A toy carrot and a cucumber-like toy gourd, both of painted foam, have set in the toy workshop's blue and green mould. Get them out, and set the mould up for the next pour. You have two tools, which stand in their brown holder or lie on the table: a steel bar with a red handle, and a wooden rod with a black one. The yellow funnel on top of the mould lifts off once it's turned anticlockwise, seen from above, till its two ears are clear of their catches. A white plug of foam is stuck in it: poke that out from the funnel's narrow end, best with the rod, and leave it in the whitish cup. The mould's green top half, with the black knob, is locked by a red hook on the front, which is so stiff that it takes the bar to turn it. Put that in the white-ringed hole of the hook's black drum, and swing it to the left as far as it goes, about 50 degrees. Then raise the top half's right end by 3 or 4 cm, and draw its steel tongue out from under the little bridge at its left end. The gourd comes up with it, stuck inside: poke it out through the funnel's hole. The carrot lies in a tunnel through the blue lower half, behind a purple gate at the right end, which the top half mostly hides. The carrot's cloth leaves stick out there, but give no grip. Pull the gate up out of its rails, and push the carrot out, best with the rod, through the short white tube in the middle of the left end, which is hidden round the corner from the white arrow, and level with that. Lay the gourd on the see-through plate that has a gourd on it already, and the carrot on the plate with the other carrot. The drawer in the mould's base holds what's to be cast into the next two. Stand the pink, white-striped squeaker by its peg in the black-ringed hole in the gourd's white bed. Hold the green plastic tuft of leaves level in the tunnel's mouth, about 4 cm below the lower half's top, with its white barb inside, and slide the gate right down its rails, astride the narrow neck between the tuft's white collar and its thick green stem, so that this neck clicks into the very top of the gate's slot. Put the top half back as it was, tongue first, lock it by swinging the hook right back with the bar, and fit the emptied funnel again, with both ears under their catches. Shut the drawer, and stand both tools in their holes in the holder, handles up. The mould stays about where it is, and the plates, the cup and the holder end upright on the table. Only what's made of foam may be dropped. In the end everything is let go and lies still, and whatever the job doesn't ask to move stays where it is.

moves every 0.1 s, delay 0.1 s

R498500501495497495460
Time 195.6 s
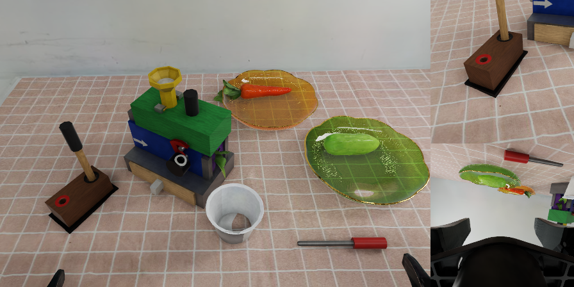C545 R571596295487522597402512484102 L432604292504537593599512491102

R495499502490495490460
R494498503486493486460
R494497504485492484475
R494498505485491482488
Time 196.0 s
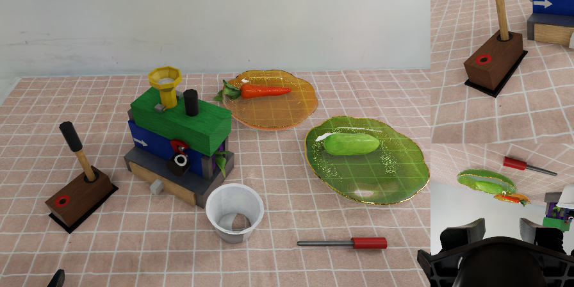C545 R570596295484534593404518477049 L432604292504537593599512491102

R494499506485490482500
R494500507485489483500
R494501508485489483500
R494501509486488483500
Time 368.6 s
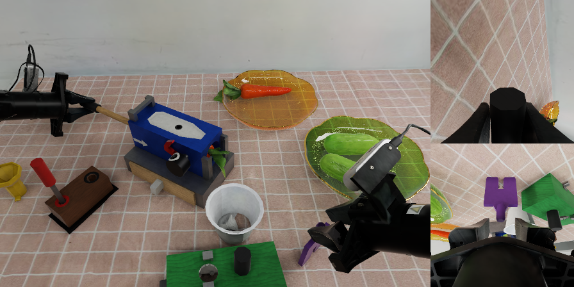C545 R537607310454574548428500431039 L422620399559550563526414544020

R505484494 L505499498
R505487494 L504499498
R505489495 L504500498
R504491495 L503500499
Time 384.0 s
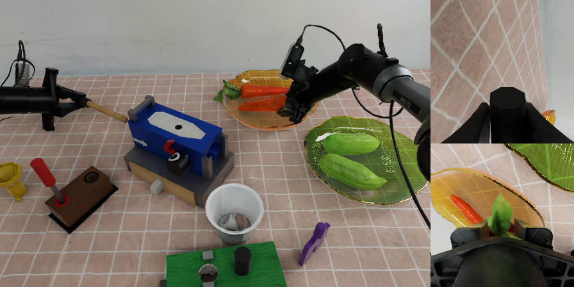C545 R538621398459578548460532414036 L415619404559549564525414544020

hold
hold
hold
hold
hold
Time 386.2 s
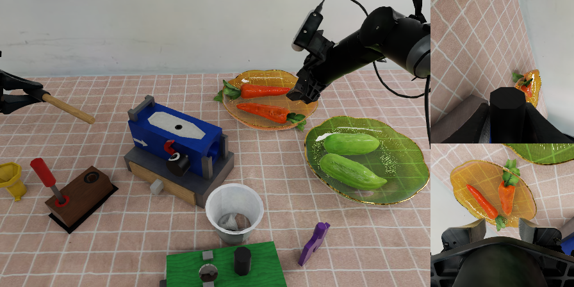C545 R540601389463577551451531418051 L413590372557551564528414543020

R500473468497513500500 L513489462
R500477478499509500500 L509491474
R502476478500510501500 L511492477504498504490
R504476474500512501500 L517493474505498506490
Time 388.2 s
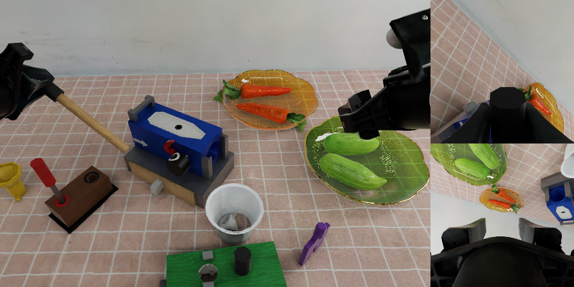C545 R549570331486565575405512471051 L434566347521541589568429517020

R517494471509509511500 L501484492512494513490
R517496469510509512500 L500484492512493514490
R514497476508507510500 L499487494510494511490
R509496489506504505500 L497492496509492513490
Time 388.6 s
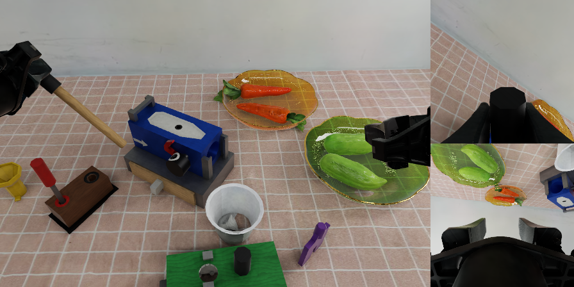C545 R554569320486557581402501482051 L436560345511531594577438511020

R505495498504501501500 L496498498508491517490
R503496501 L494507501506489520490
R502496501 L492513504504489522490
R502497501 L492519507501489524490
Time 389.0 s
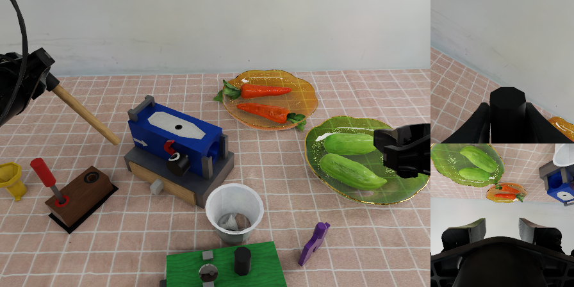C545 R555569318485554583401497484051 L436559344499523597586451513019

R503497501 L493525509499490524490
R503497501 L495526508498491525490
R503497501 L497526506498491525490
R503497501 L498525504498492525490
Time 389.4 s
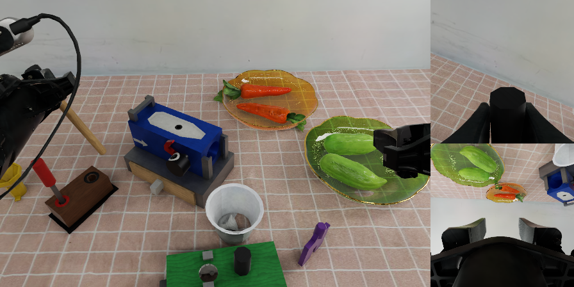C545 R555569318485554583401497484051 L435566347484522596594473522020

R503497501 L499524502498493524490
R502497501 L499517501499495518490
R502496501 L499515500500497512490
R503496501 L500513500500498507490
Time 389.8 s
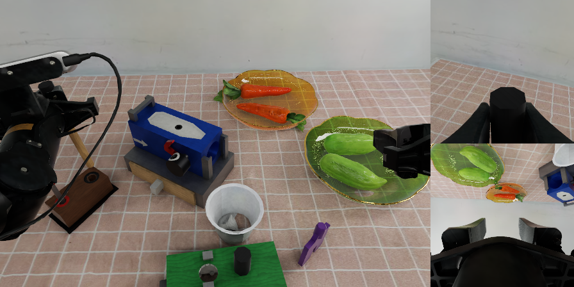C545 R555569318485554583401497484051 L434573348474520594596494528020

R503497501 L500514500500499505490
R503497501 L501510500500499504490
R503496501 L501508499501500503490
R503497501 L501508499
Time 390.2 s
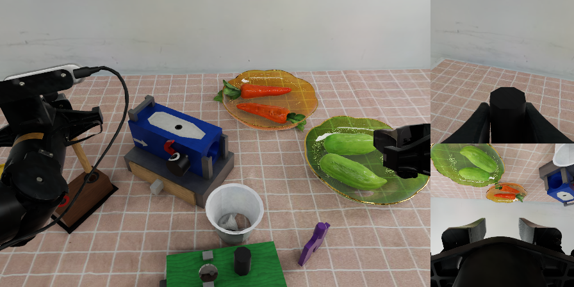C545 R555569318485554583401498484051 L434576348472520594596498529020

R503497501 L501510500
R503497501 L500511500
R503497501 L500510500
R503497501 L500506499
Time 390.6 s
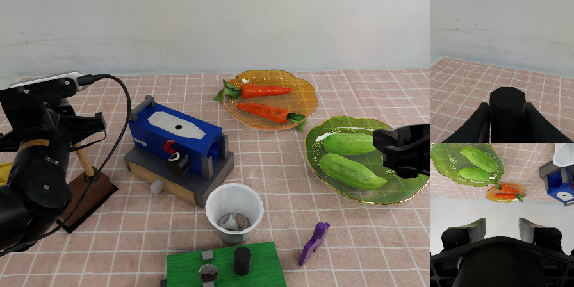C545 R555569318485554583401497484051 L434579348472519594596498529020

R503497501 L500503499
R503497501
R502498500
R501498500
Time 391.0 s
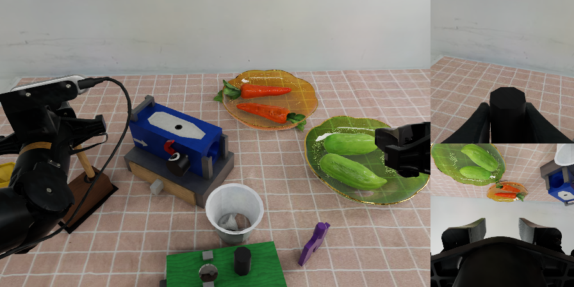C545 R555568319486553583401498484051 L434579348472519594596498529020

hold
hold
hold
hold
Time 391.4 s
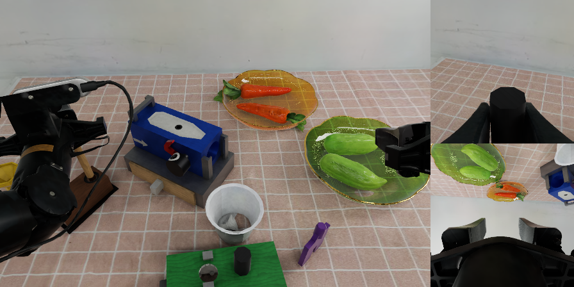C545 R555568319486553584401499484051 L434580347472518594596499529020

hold
L499500501
L499500503
L499500504
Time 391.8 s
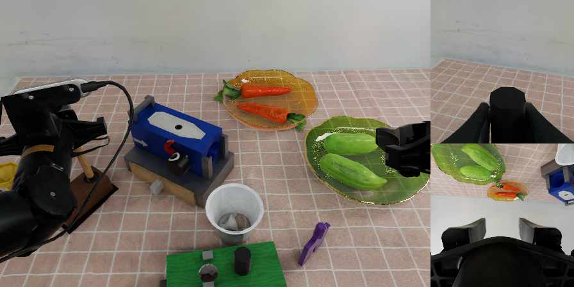C545 R556568319486553584401499484051 L435580348472518594596500529020

L499499504
L499498503
L499497503
L499497503
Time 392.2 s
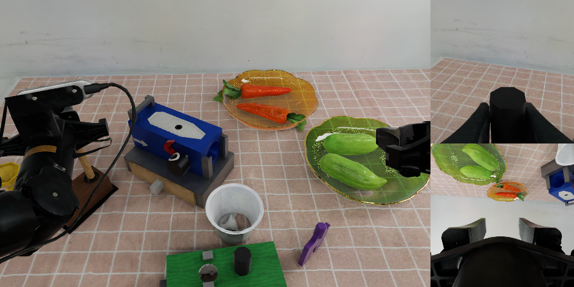C545 R556568319486553584401499484051 L435581348472518594596500528020

L499497503
L499496503
L498496502
L498496502
L498496502
L498497502
L498496502
L499497502
L499497502
L499498502
L499498501
L499498501
L500498501
L499498501
L499498501
L499498501
L499498501
L500498501
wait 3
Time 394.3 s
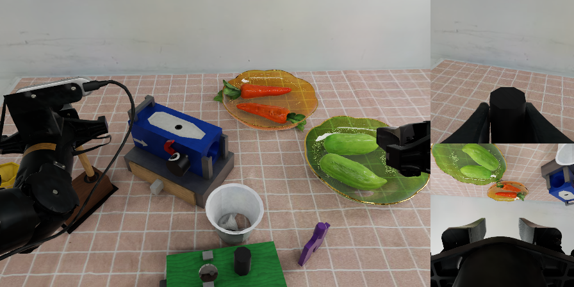C545 R556568319486553584401499484051 L435580349472518594596500529020

hold
hold
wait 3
L499503501499499500490
L499507501498499501490
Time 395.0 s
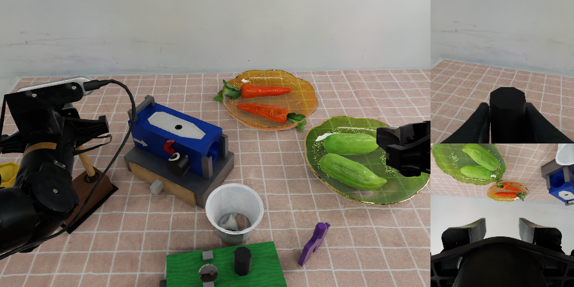C545 R556568319486553584401499484051 L435580349472518594596500528020

L500510501
L500512502497500501490
L500513502497500501490
L500513501497500502490
